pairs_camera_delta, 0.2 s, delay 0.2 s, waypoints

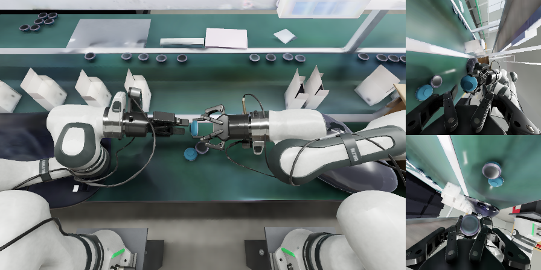R -22 -21 607, -93 2 37, -1 100 -8, 53. L -57 -24 592, 96 5 26, 26 -33 -91, 69. Camera 704, 0 -46 -89

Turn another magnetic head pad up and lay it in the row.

R: position x=+30 y=-30 z=+50 rotation rx=+24.9 ry=+5.5 rz=-19.5 grip=-41 | L: position x=-2 y=-1 z=+2 rotation rx=+0.6 ry=-0.4 rz=+0.3 grip=+1
